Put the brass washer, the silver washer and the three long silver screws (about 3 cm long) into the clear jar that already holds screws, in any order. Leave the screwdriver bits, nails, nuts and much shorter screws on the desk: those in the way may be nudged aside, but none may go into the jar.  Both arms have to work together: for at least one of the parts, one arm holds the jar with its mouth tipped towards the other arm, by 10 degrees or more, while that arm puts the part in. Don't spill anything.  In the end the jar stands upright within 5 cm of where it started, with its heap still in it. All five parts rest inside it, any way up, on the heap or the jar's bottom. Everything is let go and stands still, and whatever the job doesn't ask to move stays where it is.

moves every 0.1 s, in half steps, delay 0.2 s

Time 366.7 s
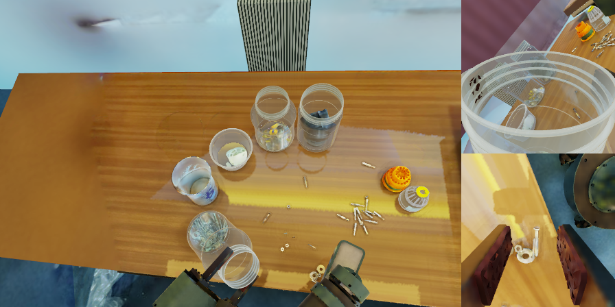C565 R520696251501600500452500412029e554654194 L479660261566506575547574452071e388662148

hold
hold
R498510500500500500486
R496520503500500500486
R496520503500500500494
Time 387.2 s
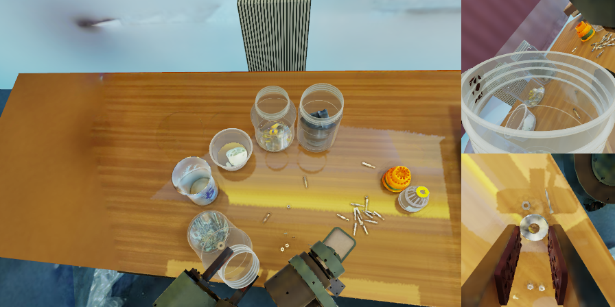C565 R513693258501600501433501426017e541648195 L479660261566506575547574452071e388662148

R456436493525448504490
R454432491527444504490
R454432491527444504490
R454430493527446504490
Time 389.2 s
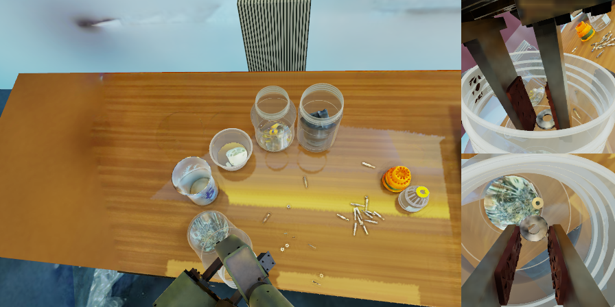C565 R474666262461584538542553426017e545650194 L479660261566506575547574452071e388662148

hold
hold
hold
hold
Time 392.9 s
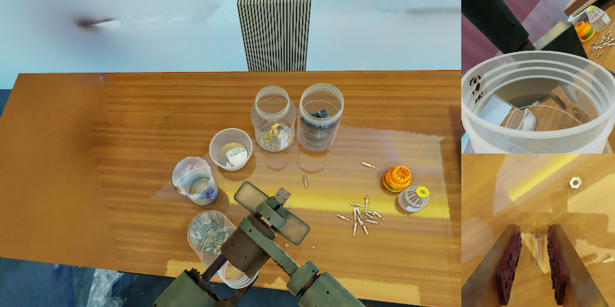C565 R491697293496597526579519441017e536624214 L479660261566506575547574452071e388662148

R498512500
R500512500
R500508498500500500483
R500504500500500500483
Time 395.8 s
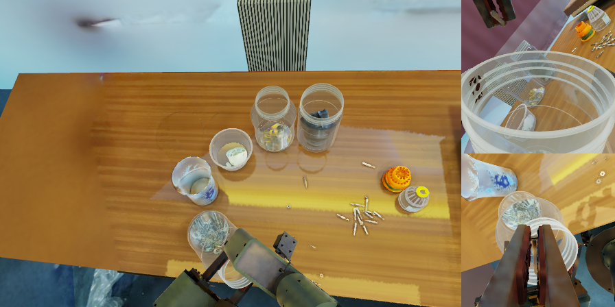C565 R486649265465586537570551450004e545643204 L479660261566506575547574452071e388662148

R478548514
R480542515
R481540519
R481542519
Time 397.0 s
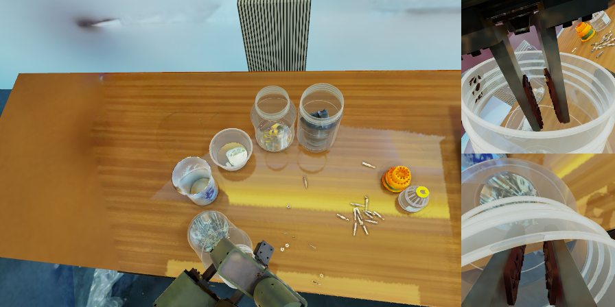C565 R476667264461584537568553450011e545650195 L479660261566506575547574452071e388662148

hold
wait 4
R509482493
R518464485
R523450478
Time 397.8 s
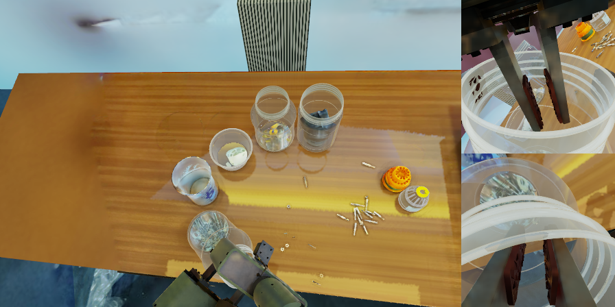C565 R476667264462584537569553450011e545649195 L479660261566506575547574452071e388662148

R525444476
R533442477500502498500
R541444477497502496500
R567468491487502484529 L510496513495502497490
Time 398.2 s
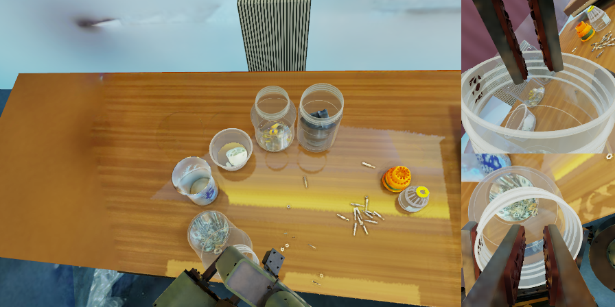C565 R481657259462585537569553450011e544648196 L479660261566506575547574452071e388662149

R592490506481502473529 L518492525491502491490
R604510518477502467515 L529484542485504484490
R609524525474504466500 L537480553478504479490
R607526525474504466500 L539478565476504477490
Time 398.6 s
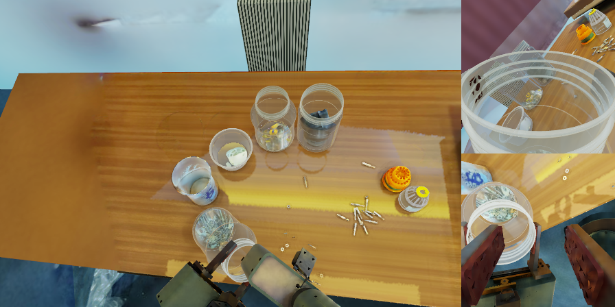C565 R494650257472591531573541446040e544643203 L481659264566507574549571449071e388664153

R603526524476504465500 L538480573474506474490
R578520520481504473500 L533484578474506474490
R555512514487502482500 L527486579472506474490
R527506506493500491500e499494504 L517490580472506474490
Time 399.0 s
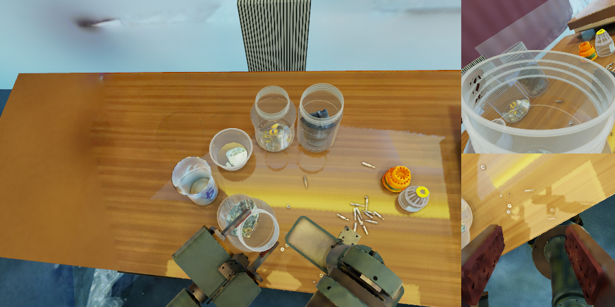C565 R518656262500599511579507439040e550637213 L490656279571509570559548435071e390669176

R506502501e491500497 L511492581474504474490
R500500500 L507494580474504474490
L504496578474506474490
L502502564478504479490
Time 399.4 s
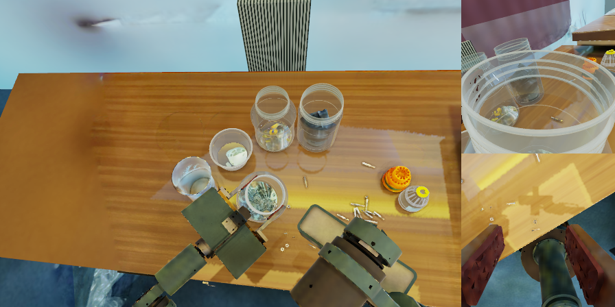C565 R524658264506600506578499438040e551635215 L493655296575510566563521425071e390669196

L502508550483502484490
L502516526491502491490
L500518510
L498520502
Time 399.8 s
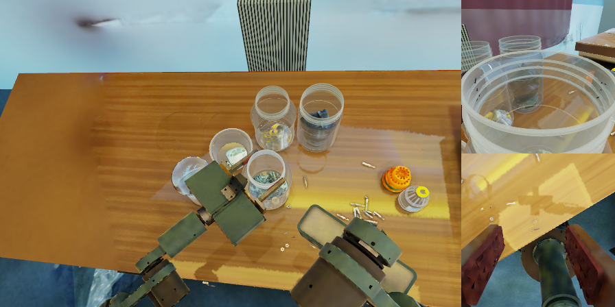C565 R524658264506600506578499438040e551635215 L494657307578509562562502422071e388666209

L500518500
L500508500
hold
hold
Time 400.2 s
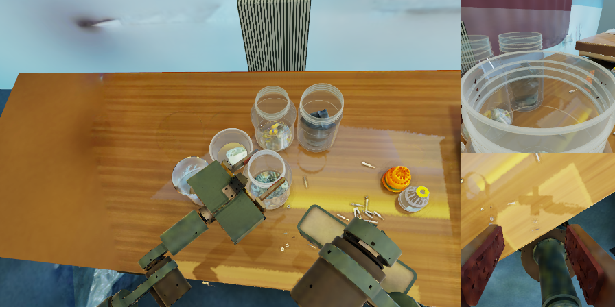C565 R524658264506600506578499438040e551635215 L493659308578508562562502422071e388666210

hold
L500502500498500498516
L500502500498500498516
L500502500500500500508
hold
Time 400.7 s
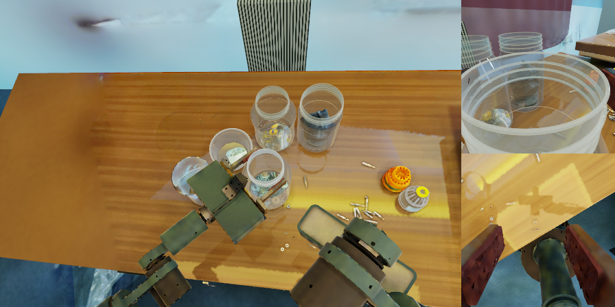C565 R524658264506600506578499438040e551635215 L493659308578508562562502422082e388666209

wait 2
L484498486
L467496473
L453498461
L446496456
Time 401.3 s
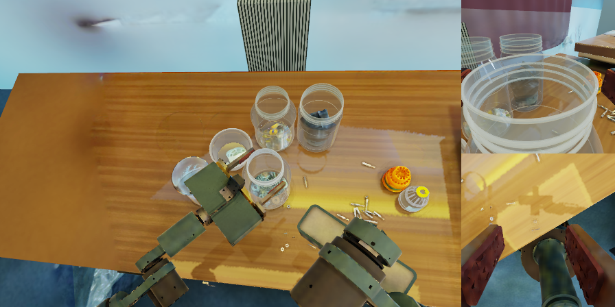C565 R524658264506600506578499438040e551635215 L491658307578507562562501422086e386667208

L440492451
L437488447
L446490456
L456492464
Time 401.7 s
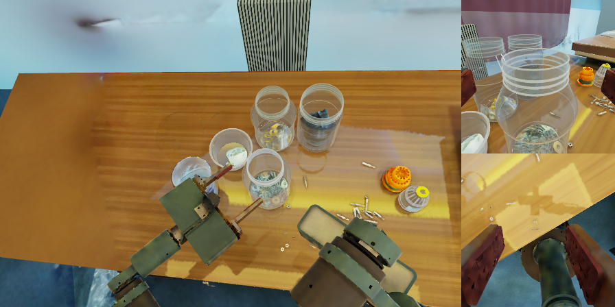C565 R524658264506600506578499438040e551635215 L479656297578507562562501422086e375668200

L477496481
L495502495
L500502498
hold
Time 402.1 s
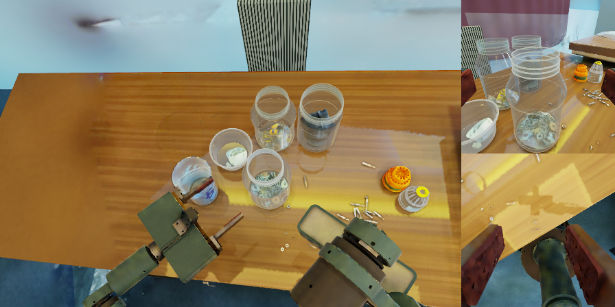C565 R524658264506600506578499438040e551635215 L472654291578507562562501422086e367668194

hold
hold
hold
hold
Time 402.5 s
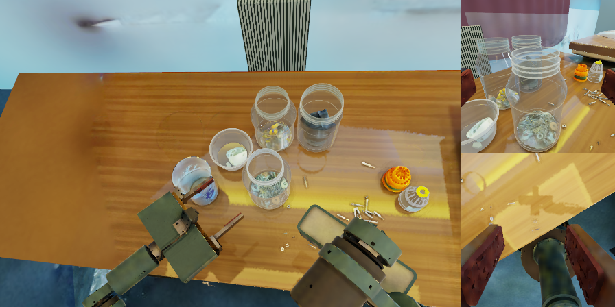C565 R524658264506600506578499438040e551635215 L472654291578507562562501422086e367668194

hold
hold
hold
hold
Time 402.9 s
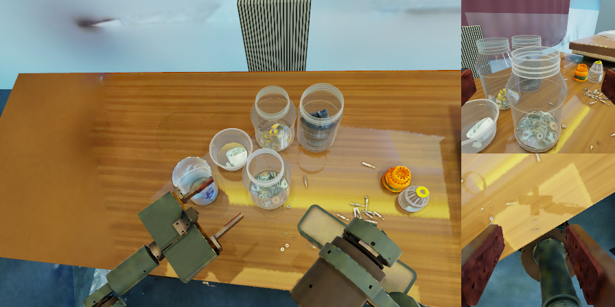C565 R524658264506600506578499438040e551635215 L472654291578507562562501422086e367668194

hold
hold
hold
hold
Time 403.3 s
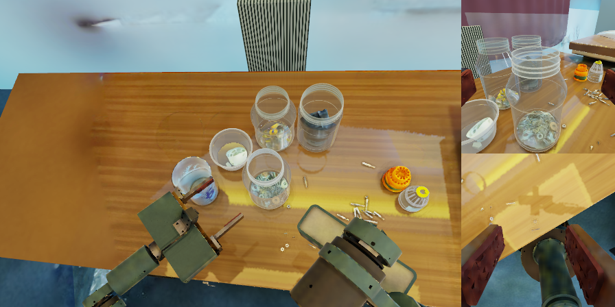C565 R524658264506600506578499438040e551635215 L472654291578507562562501422086e367668194

done
